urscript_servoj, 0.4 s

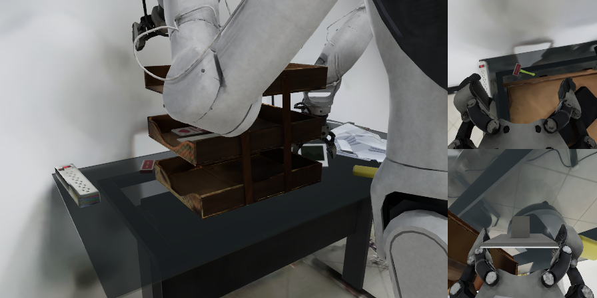R joints 14 -77 -61 -81 108 34 -2, 417 -171 24, 7 -4 -100, -53 -85 0, 110. L joints 54 -68 -82 -112 64 10 -80, 558 244 368, 81 -12 -58, -14 -99 1, 120. Camera -272 606 389, 79 -52 -32, -55 -84 -1
servoj([0.2460, -1.3435, -1.0681, -1.4134, 1.8894, 0.5938, -0.0418]) # right
rq_move(22) # right
servoj([0.9405, -1.1928, -1.4361, -1.9620, 1.1196, 0.1717, -1.3933]) # left
rq_move(0) # left

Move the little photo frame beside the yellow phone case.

servoj([0.2872, -1.3201, -1.0684, -1.4745, 1.8985, 0.5980, -0.0616]) # right
rq_move(102) # right
